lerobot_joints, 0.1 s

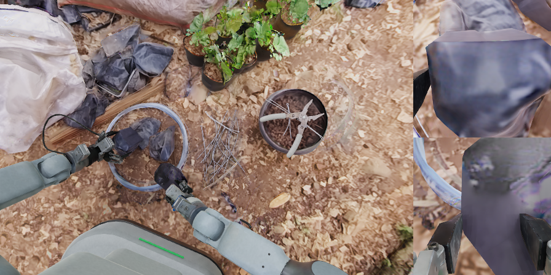R joints -28 54 -74 98 39 -21 10, 222 60 62, 16 58 -80, 96 -27 0, 49. L joints 72 -30 21 -82 -42 -9 3, 314 303 28, 55 -38 -74, -57 -82 -1, 96. Camera 320 -53 1190, 11 5 -99, 37 -93 0
{"right_j1.pos": -28.0, "right_j2.pos": 53.5, "right_j3.pos": -73.9, "right_j4.pos": 97.7, "right_j5.pos": 38.6, "right_j6.pos": -20.7, "right_j7.pos": 10.2, "right_grip.pos": 49, "left_j1.pos": 71.7, "left_j2.pos": -29.9, "left_j3.pos": 20.8, "left_j4.pos": -81.7, "left_j5.pos": -41.9, "left_j6.pos": -8.7, "left_j7.pos": 3.3, "left_grip.pos": 94}

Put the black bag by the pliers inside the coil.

{"right_j1.pos": -28.7, "right_j2.pos": 58.2, "right_j3.pos": -72.9, "right_j4.pos": 94.5, "right_j5.pos": 38.4, "right_j6.pos": -20.9, "right_j7.pos": 9.6, "right_grip.pos": 7, "left_j1.pos": 71.7, "left_j2.pos": -29.9, "left_j3.pos": 20.8, "left_j4.pos": -81.7, "left_j5.pos": -42.0, "left_j6.pos": -8.7, "left_j7.pos": 3.2, "left_grip.pos": 100}
